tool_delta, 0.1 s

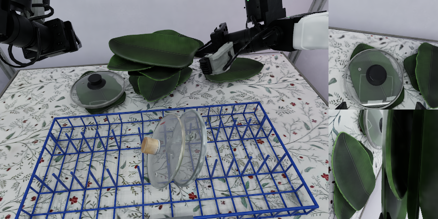R 77 306 498, -84 42 34, -35 -90 25, 2. L -264 263 476, 8 65 75, 98 -20 7, 72. Camera 486, -3 73 69, 100 3 0

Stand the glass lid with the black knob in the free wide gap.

R500500500500500500498 L464494548510498512500
